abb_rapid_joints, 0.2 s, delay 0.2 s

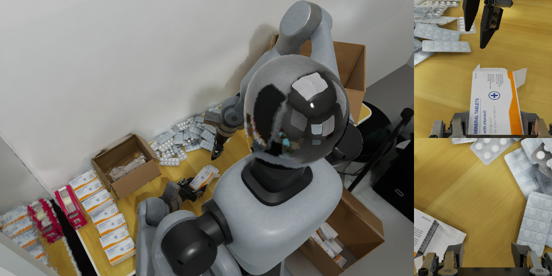R joints -133 -65 57 115 120 -18 19, 388 -134 62, 18 14 -97, 72 -70 3, 50. L joints 83 -63 -12 -110 4 20 46, 325 -28 28, 28 -80 -53, -94 -33 0, 52. Camera -220 318 1216, 48 -33 -81, -57 -82 0
T_ROB_R: MoveAbsJ [-133.2,-64.6,57.1,115.1,120.0,-18.4,18.6], vmax, fine, tool0;
T_ROB_R: g_MoveTo 50.1;
T_ROB_L: MoveAbsJ [82.9,-63.4,-11.6,-109.8,4.0,20.4,46.5], vmax, fine, tool0;
T_ROB_L: g_MoveTo 52.3;

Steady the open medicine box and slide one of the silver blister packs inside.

T_ROB_R: MoveAbsJ [-134.7,-57.6,53.8,115.3,118.4,-11.5,20.4], vmax, fine, tool0;
T_ROB_R: g_MoveTo 48.7;
T_ROB_L: g_MoveTo 47.9;
